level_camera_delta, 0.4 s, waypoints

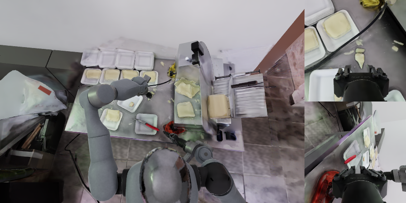R 74 1184 283, -68 50 54, -39 -87 31, 15. L -43 1253 578, 14 97 21, 85 -1 -53, 51. Camera 1306, 0 92 39, 100 1 0

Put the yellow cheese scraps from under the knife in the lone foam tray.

R500500500500500500501 L514500508502501500502
